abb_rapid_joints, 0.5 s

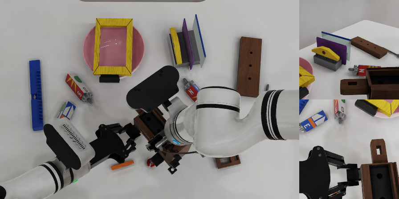R joints 88 88 -174 -85 -92 -40 227, 314 -24 127, 10 17 -98, 63 -77 -7, 52. L joints -13 -93 149 85 -156 0 116, 326 49 93, 51 -65 -57, -77 -64 5, 22. Camera 165 5 950, 27 0 -96, 0 -100 0
T_ROB_R: MoveAbsJ [88.2,88.2,-173.8,-84.7,-91.7,-40.4,227.1], vmax, fine, tool0;
T_ROB_R: g_MoveTo 52.0;
T_ROB_L: MoveAbsJ [-12.9,-92.8,149.5,84.7,-156.2,-0.4,116.3], vmax, fine, tool0;
T_ROB_L: g_MoveTo 21.8;

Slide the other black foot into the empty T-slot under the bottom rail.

T_ROB_R: MoveAbsJ [88.2,88.1,-173.7,-84.9,-91.6,-40.3,227.1], vmax, fine, tool0;
T_ROB_R: g_MoveTo 10.6;
T_ROB_L: MoveAbsJ [-13.2,-93.5,149.2,84.1,-156.0,-0.4,116.6], vmax, fine, tool0;
T_ROB_L: g_MoveTo 34.6;
